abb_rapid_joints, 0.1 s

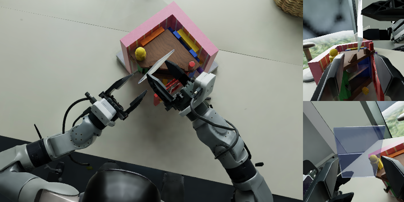R joints -35 -46 21 -25 93 16 0, 322 1 263, 58 80 17, 74 -43 -51, 63. L joints -19 63 -40 -37 -37 -13 20, 291 46 221, 77 -60 24, -57 -80 -17, 43. Camera 77 -32 936, 25 5 -97, 20 -98 0
T_ROB_R: MoveAbsJ [-34.6,-45.6,21.4,-24.8,92.5,16.0,-0.5], vmax, fine, tool0;
T_ROB_R: g_MoveTo 63.5;
T_ROB_L: MoveAbsJ [-18.6,62.7,-40.0,-36.6,-37.3,-12.8,20.3], vmax, fine, tool0;
T_ROB_L: g_MoveTo 43.1;

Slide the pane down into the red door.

T_ROB_R: MoveAbsJ [-34.8,-45.7,21.0,-25.1,92.4,15.9,0.2], vmax, fine, tool0;
T_ROB_R: g_MoveTo 23.0;
T_ROB_L: g_MoveTo 44.8;
